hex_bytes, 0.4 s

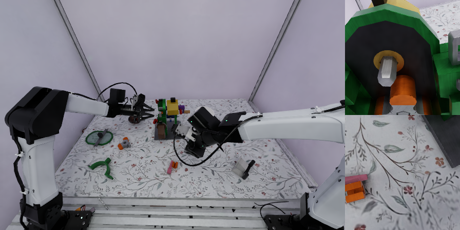R 63 489 332, -40 86 33, 43 -14 89, 53. L -117 443 513, 96 25 10, 4 23 -97, 36. Camera 598, -1 67 74, 100 2 0

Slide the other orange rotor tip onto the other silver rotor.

7EE7198C68DF7867156DF800800800800800800A0B
